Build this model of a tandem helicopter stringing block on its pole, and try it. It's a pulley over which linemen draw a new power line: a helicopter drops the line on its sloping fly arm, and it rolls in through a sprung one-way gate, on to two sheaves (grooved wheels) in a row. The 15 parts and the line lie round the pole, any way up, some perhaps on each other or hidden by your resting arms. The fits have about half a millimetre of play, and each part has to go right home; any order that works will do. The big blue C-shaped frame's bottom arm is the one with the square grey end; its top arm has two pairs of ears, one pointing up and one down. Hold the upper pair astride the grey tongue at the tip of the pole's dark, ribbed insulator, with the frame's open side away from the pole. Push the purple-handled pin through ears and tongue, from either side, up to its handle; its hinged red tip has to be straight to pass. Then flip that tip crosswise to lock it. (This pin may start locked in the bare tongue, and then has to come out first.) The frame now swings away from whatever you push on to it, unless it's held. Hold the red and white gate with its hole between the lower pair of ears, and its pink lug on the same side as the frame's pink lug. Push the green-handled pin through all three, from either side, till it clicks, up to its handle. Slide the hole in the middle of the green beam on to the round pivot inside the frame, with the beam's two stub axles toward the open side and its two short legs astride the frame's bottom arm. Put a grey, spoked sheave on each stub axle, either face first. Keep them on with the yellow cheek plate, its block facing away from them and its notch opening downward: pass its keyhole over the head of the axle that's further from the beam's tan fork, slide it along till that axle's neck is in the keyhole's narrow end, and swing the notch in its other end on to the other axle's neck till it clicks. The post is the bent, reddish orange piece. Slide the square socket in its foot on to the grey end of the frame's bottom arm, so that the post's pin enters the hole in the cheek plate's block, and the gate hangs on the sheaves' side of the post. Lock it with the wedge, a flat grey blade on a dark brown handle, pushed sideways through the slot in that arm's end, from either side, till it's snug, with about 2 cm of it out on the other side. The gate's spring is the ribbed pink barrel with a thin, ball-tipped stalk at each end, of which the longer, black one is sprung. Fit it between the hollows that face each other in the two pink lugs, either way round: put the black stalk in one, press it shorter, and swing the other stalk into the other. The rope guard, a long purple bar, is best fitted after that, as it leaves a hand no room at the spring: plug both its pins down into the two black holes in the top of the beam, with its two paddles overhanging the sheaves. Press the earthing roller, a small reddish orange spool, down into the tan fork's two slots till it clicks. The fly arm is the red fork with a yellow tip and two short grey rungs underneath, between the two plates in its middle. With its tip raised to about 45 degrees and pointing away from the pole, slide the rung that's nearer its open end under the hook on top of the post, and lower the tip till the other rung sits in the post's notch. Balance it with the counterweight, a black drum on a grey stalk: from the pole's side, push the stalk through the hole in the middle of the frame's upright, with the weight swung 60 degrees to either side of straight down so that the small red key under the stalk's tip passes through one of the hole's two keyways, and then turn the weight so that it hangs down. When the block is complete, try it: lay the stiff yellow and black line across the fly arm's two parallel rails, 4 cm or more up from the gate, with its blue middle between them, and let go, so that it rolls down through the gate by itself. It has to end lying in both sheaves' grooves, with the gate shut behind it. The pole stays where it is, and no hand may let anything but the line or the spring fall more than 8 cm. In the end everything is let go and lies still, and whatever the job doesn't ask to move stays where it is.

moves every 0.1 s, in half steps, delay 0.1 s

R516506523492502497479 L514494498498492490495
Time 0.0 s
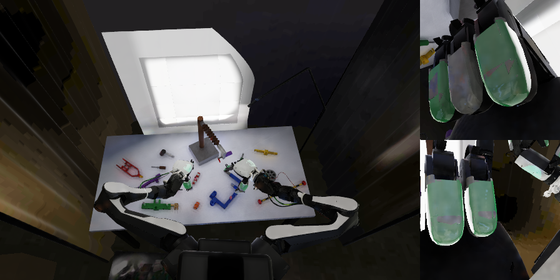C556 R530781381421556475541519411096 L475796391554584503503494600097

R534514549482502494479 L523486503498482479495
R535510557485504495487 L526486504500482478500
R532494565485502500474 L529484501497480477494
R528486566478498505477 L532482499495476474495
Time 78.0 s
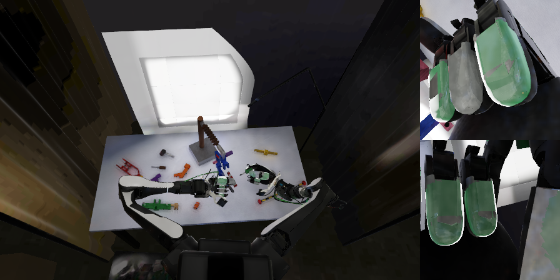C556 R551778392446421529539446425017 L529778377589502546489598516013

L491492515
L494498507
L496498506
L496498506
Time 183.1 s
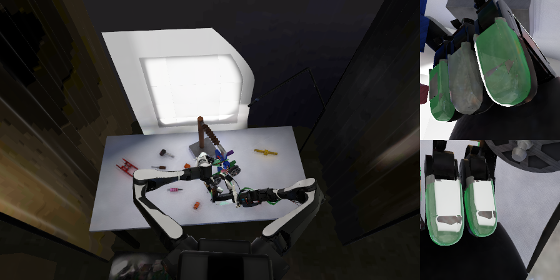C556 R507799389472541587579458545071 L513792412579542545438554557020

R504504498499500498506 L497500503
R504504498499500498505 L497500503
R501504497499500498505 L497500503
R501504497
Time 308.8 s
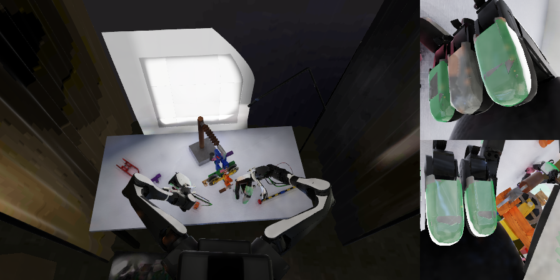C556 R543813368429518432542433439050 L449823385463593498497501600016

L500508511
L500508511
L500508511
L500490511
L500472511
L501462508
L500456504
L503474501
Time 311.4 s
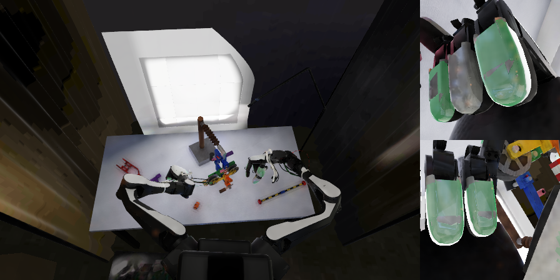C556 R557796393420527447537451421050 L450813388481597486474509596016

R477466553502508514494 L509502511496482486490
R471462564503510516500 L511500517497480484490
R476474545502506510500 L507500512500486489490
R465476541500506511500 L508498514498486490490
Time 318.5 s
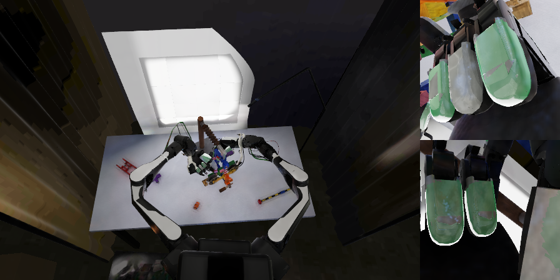C556 R510780415410485458544454423017 L507781396597514479485599500016

L500496506
L502496504
hold
hold
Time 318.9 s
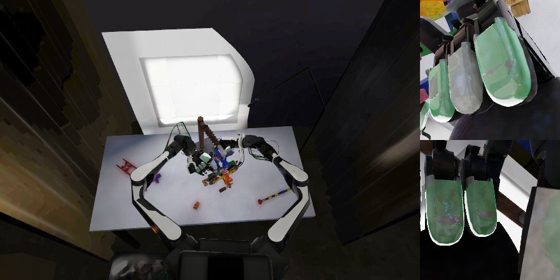C556 R510780415410485458544454423017 L507781397597515479485599499016

hold
L500496500
L500496500504498498490
hold
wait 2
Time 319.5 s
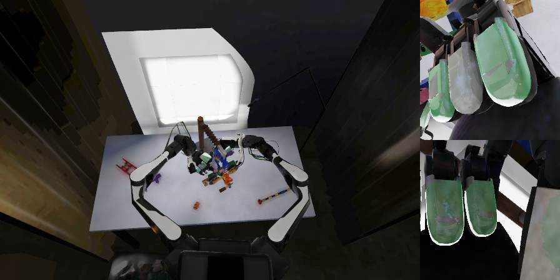C556 R510780415410485458544454423017 L507780397597514480485599500016

hold
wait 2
L498500505
L498500510
L497500514498502501490
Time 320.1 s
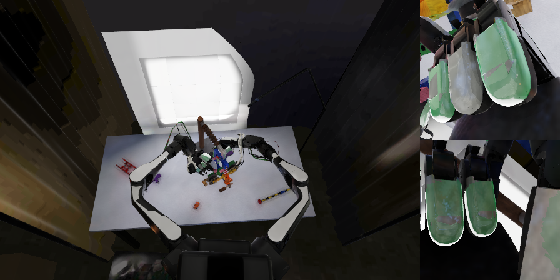C556 R510780415410485458544454423017 L507780397597514480486599500016

L496502517
L501502517
L500502515
L502502510500490500490
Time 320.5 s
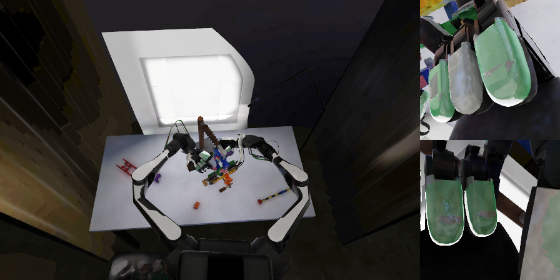C556 R510780415410485458544454423017 L506780400597515479485599500016

L505504507498478501490
L506504500501476502490
L505502496501478502490
L501502493500490500490
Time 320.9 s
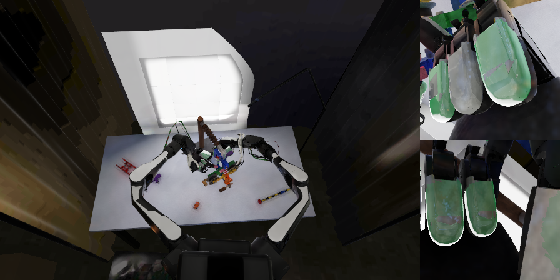C556 R510780415410485458544454423017 L507780402599515494485599497016

L498502494
hold
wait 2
L502502499500488500490
L505500502498478501490
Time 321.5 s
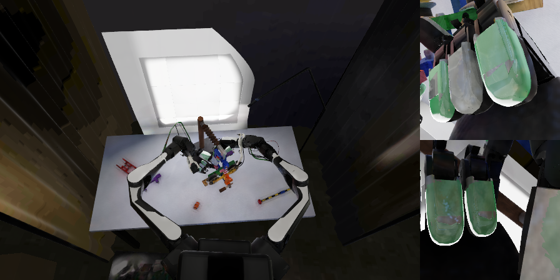C556 R510780415410485458544454423017 L508780402599515499485599497016

L507500497498478501490
L507498497501478502490
L507498491501488502490
L506498484
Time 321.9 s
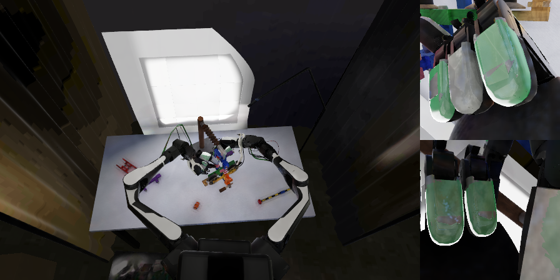C556 R510780415410485458544454423017 L509780403598516515485599493016

L507500486
L504500490
L501500493
hold
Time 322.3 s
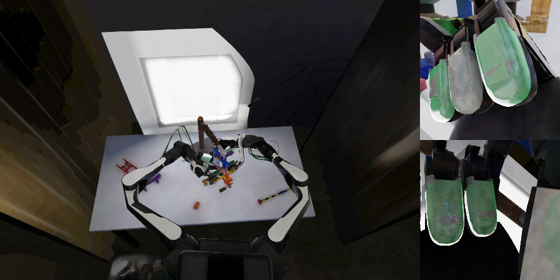C556 R510780415410484458544454423017 L510780400598516515484599493016

hold
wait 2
L498500501500498500529
L500500500500498500529
L500500500500500500522
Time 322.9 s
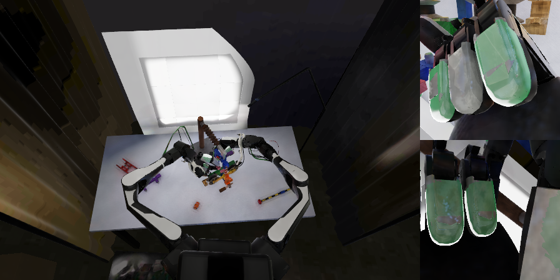C556 R510780415410484458544454423017 L510780400597516515485599493022

L502500499500500500513
L504500498500500500509
L502500499500500500507
L502500499500502500505
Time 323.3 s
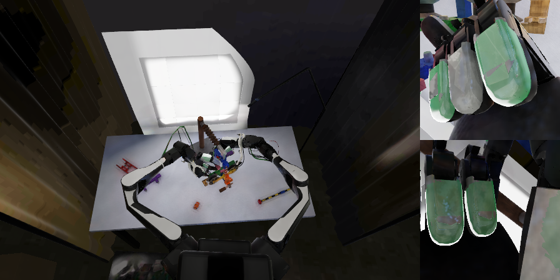C556 R510780415410484458544454423017 L510780400597517516484599493034

L502500499500500500505
L500500500500500500505
hold
hold
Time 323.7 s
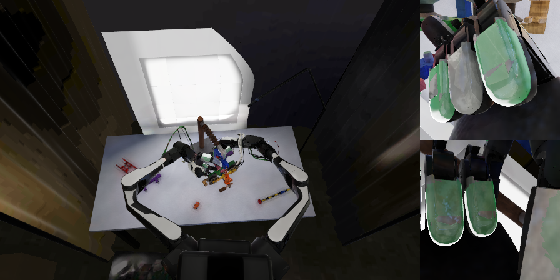C556 R510780415410484458544454423017 L510780400597517516484599493036

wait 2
L474494496
L450490489
L428504494507502501505
L420520497517506504505
L444522500515504505505
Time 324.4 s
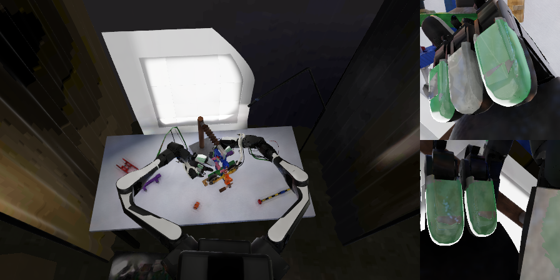C556 R510780415410484458544454423017 L501780398598516512484599498036

L456530499519508505506
L459542496529516507506
L458550492532518508507
L456548488532520508507
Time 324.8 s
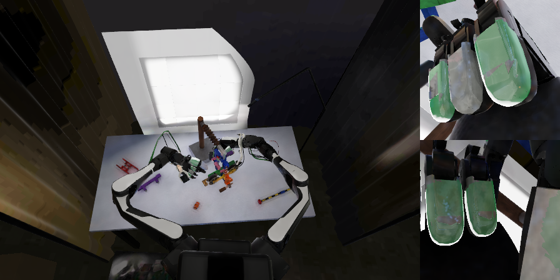C556 R510780415410484458544454423017 L493787398598518505481597516038

L459544485532520508508
L463540483532522508507
L467538479530524509507
L469536478530524509507
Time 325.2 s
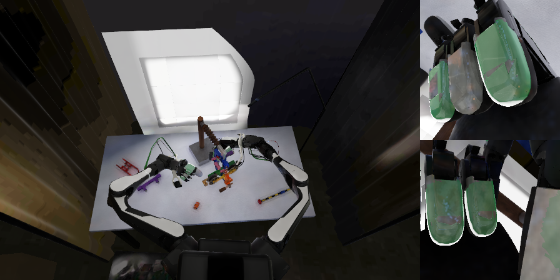C556 R510780415410484458544454423017 L485796395597524494481589541041

L471532473530524509508
L473530472529524507507
L476528469529526507507
L480528469529526507507
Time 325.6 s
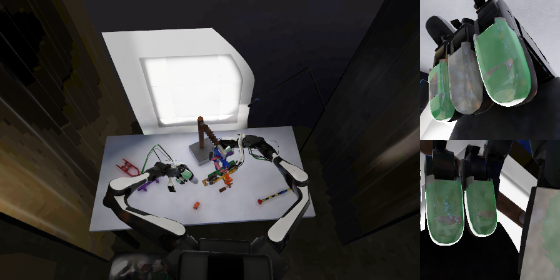C556 R510780415410484458544454423017 L480803390593533482485577562045

L482524468529526507508
L483524466526526506507
L485522465526526506508
L485520465528528505507
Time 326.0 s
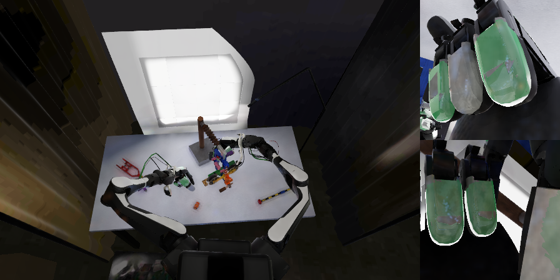C556 R510780415410484458544454423017 L476808384586542472495562579048

L487518464529528507508
L487518464529526507507
L490516465528524505506
L488516466528526505505
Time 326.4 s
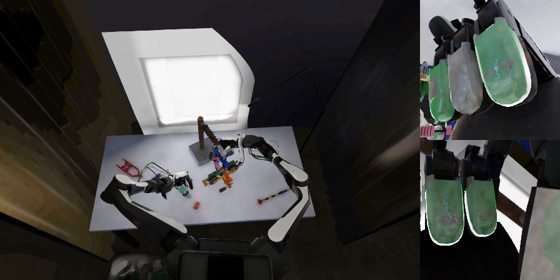C556 R510780415410484458544454423017 L473812377577554466509543590052

L488516466526526506505
L486516467527526508505
L487516469529524507505
L486516471529524507500
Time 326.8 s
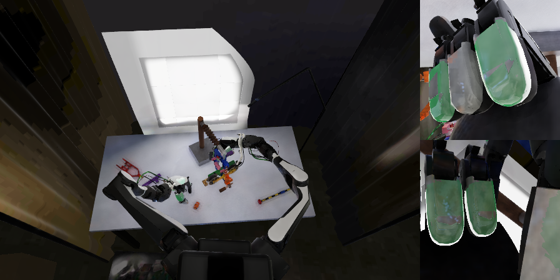C556 R510780415410484458544454423017 L470815372567566465524525594052

L487514473525522507500
L490512476520518507500
L490510481517514504500
L496506486509508501500
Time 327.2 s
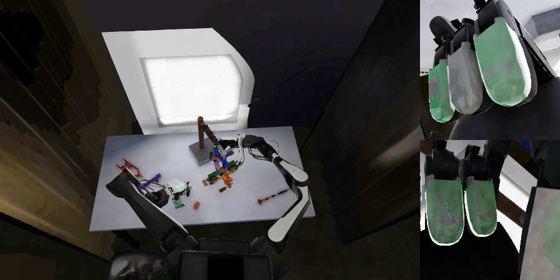C556 R510780415410484458544454423017 L466818368557576469537510592053

L494506492507506501500
L492506492510508504500
L490508491513510505500
L490508491512510503500
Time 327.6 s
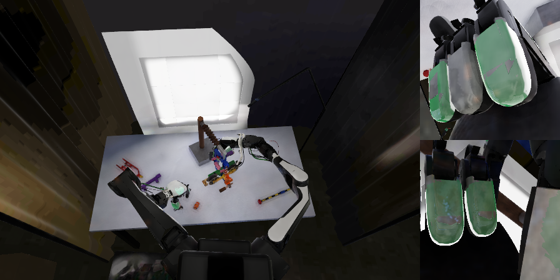C556 R510780415410484458544454423017 L465819367553580472542503591053

L492508490510508502500
L495506493505504502500
L498502496
hold
